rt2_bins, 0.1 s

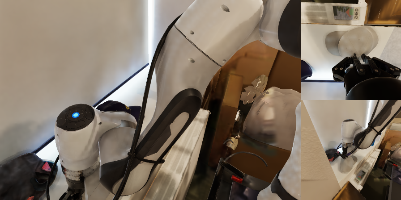R 563 289 103, 21 0 -98, -1 100 0, 27. Camera 235 472 670, 38 -73 -57, -88 -47 0

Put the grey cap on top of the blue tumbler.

0 128 127 136 128 128 128 254
